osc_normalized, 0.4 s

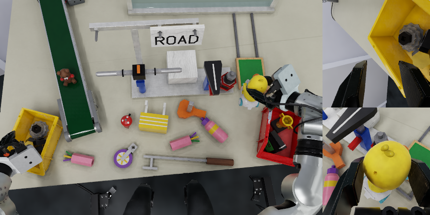R 398 -251 142, 62 57 -54, 64 -76 -8, 49. L 262 394 124, 80 7 -60, -57 -24 -78, 36. Camera 138 14 821, 28 0 -96, -2 -100 0

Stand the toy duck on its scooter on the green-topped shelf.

[0.238, -0.124, 0.079, -0.052, -0.060, -0.468, -0.03, 0.000, 0.000, 0.000, 0.000, 0.000, 0.000, 0.10]
